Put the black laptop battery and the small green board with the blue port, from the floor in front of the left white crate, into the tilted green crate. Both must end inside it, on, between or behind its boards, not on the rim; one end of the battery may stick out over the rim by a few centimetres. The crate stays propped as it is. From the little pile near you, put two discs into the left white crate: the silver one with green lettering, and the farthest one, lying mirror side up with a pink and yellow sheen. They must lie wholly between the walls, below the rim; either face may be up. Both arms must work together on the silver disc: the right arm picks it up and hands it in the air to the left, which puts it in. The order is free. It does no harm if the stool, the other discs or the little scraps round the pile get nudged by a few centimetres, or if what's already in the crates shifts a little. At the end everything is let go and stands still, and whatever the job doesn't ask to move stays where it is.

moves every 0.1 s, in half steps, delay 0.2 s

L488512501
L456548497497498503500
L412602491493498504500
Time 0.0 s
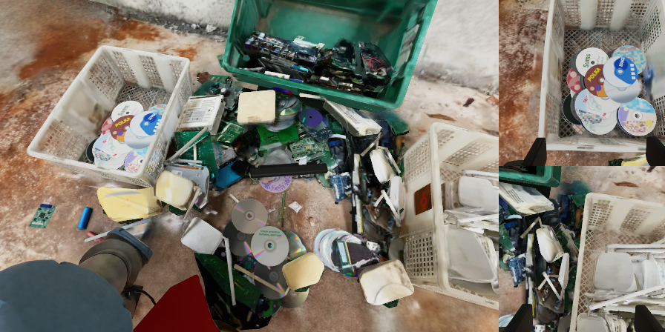C565 R623587282511588546598498482088 L364587331509588546598499482087

L374658477489496505500
L355698456489496505500
L357726429487494505500
L374740403485494505500
L405742386484494503500
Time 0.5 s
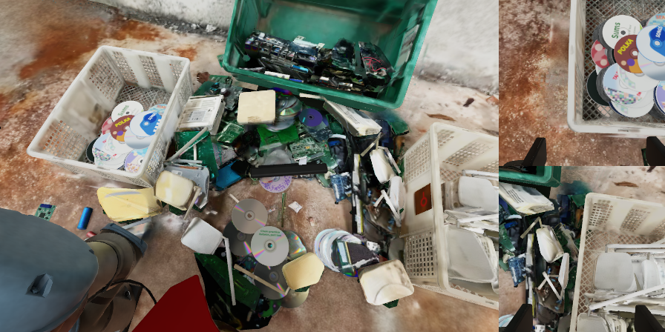C565 R623587282511588546598498482088 L341617326506591541599501484087

L438726377486496501500
L472698381487498499500
L495662395489498498500
L508620418491498498500
L511574446494498499500
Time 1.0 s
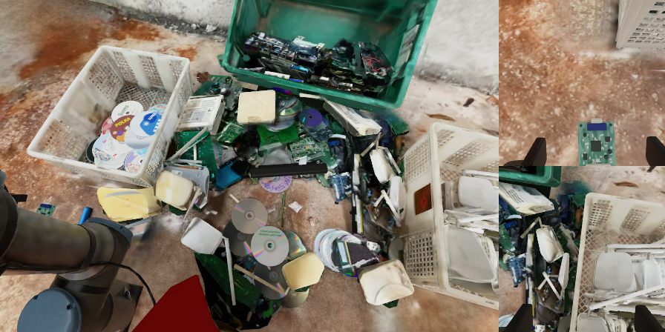C565 R623587282511588546598498482088 L325666301503595531599501487087

L505532476
L503508493
hold
hold
hold
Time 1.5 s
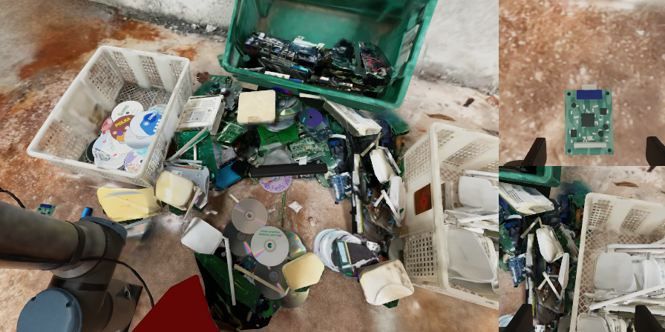C565 R622587282511588546598498482088 L326679292503596527599500488087

R495502507500496500500
R483510526495488497500
R463522553492474493500
R438538581488460490500
R416552603485446489500
R395570620482436485500
R374586626480428486500
R356606628480422486500
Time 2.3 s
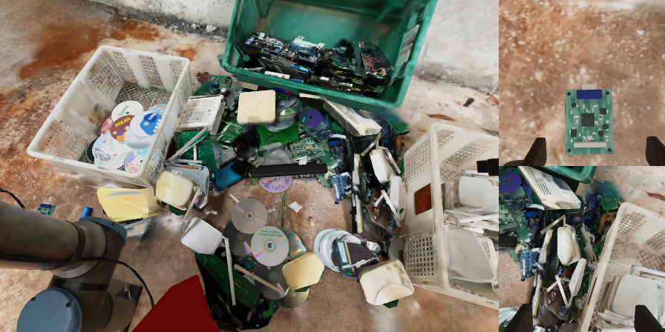C565 R611594297504591540599491509088 L326679292503596527599500488087

R341622621480416486500
R330640610480412486500
R322652593481410488500
R322662576481412490500
R326666555482416492500
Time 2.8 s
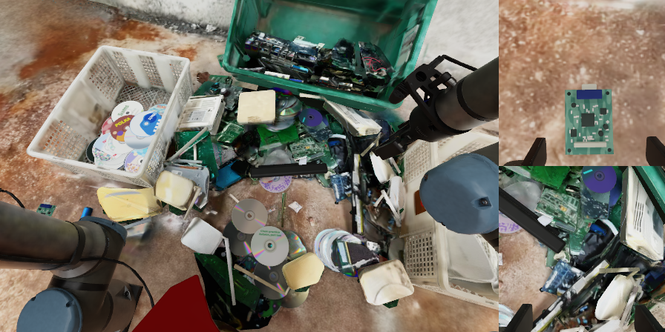C565 R577621324494597525573487568088 L326679292503596527599500488087

R336664536484422493500
R352658518485428495500
R375644507487436497500
R397622498489448498500
R425592494494462499500
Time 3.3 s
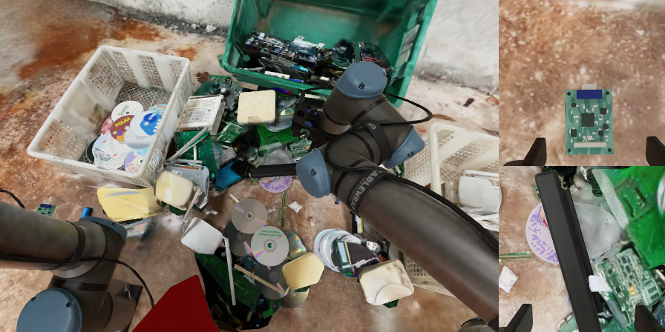C565 R541657334490599506518496598088 L326679292503596527599500488087

R454556494496476501500
R479524498498488500500
R492504500
R498500500
hold
